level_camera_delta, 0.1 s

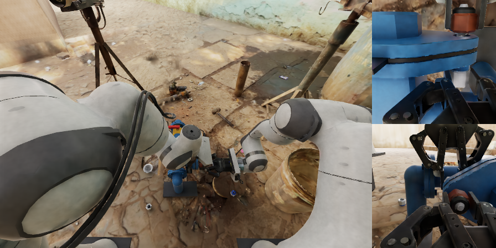R 81 747 329, -100 0 -2, -2 -1 100, 31. L 7 744 327, -3 100 7, 3 7 -100, 29. Camera 919, 0 76 64, 100 1 0

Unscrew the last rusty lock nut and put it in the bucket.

R504504500563499501469 L500500500500500500471
